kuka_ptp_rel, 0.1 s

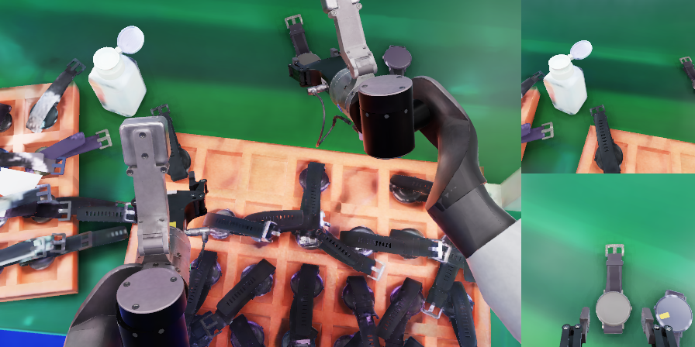R joints 41 18 -53 -71 56 37 -22, 617 -46 62, 70 27 -66, 36 -93 0, 55. L joints 13 11 30 -126 -41 43 65, 385 139 103, 75 14 -64, 18 -98 0, 45. Camera 155 7 769, 36 2 -93, 8 -100 0

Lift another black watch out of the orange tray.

R: GRIP(56.1)
L: PTP_REL {A1 -2.40, A2 -1.23, A3 -1.29, A4 2.78, A5 -0.75, A6 0.45, A7 -0.07}
L: GRIP(46.4)
